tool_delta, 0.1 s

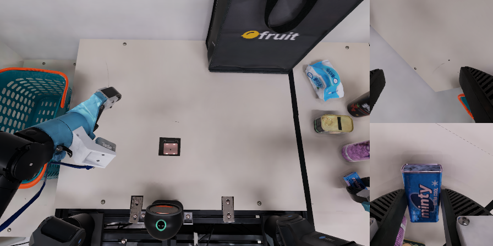R 522 671 -10, -10 98 16, -90 -1 -44, 40. L -194 508 167, 19 82 53, -66 51 -55, 92. Camera 860, 1 96 26, 100 -1 0

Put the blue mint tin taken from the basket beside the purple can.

R501495512500499500460 L500500500500500500501
